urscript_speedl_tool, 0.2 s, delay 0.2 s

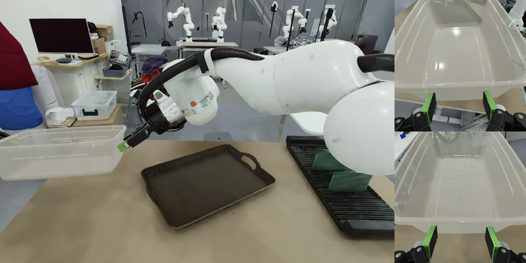R -230 362 579, -83 51 -22, -10 25 96, 74. L -552 366 538, 86 51 -3, 12 -26 -96, 74. Camera 515, 1 47 88, 100 -1 0

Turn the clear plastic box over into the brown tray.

speedl(in_tool([0.045, -0.060, -0.164, 0.35, 0.46, 0.83]), a=5) # right
rq_move(38) # right
speedl(in_tool([0.159, 0.061, 0.082, -0.34, 0.46, -0.84]), a=5) # left
rq_move(40) # left
